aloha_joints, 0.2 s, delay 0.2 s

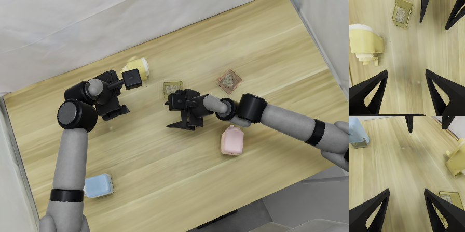R joints -6 36 -39 -122 6 35 -32, 406 57 54, 25 77 -59, 95 -31 0, 65. L joints -28 46 -28 -103 -15 21 -84, 488 167 100, -6 -38 -92, -100 9 2, 73. Camera 197 131 945, 22 -9 -97, -39 -92 0
[-0.484, 0.795, -0.481, -1.800, -0.259, 0.359, -1.462, 0.81, -0.102, 0.635, -0.686, -2.124, 0.104, 0.608, -0.561, 0.72]

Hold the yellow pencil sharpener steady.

[-0.622, 0.537, -0.517, -1.549, -0.407, 0.387, -1.489, 0.82, -0.129, 0.694, -0.569, -2.069, 0.163, 0.544, -0.648, 0.73]
